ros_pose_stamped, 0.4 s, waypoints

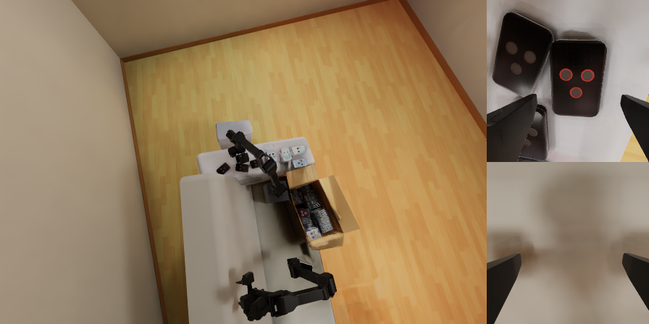R -347 -232 285, -77 2 -64, 3 100 0, 86. L -210 530 61, 4 -17 -98, -13 98 -18, 72. Camera -261 178 1329, 4 23 -97, 99 -16 0
right_pose: {position: {x: -0.3475, y: -0.2324, z: 0.2847}, orientation: {x: -0.012, y: -0.904, z: -0.005, w: 0.427}}
right_gripper: {position: 0.0860}
left_pose: {position: {x: -0.2097, y: 0.5298, z: 0.0611}, orientation: {x: -0.065, y: 0.994, z: -0.088, w: 0.016}}
left_gripper: {position: 0.0722}

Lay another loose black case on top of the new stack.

right_pose: {position: {x: -0.3475, y: -0.2322, z: 0.2849}, orientation: {x: -0.012, y: -0.904, z: -0.006, w: 0.427}}
left_pose: {position: {x: -0.2070, y: 0.5213, z: 0.0191}, orientation: {x: -0.058, y: 0.997, z: -0.059, w: -0.007}}
left_gripper: {position: 0.0720}
